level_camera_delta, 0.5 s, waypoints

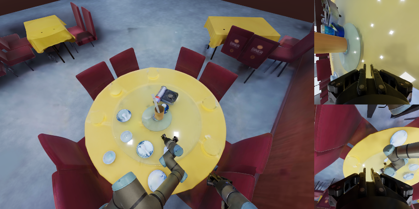R 330 818 39, 2 89 46, -100 0 5, 19. L 59 1175 383, -33 74 59, 36 67 -65, 17. Camera 1224, 0 83 55, 100 0 0

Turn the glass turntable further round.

R500500500500500500501 L523465506500489500501
